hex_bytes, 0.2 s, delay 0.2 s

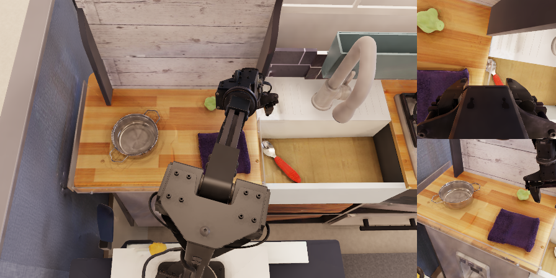R 119 605 328, 24 95 19, 94 -28 20, 44. Camera 838, 4 91 40, 100 -5 0

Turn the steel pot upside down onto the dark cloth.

8036B77C27B684392906C
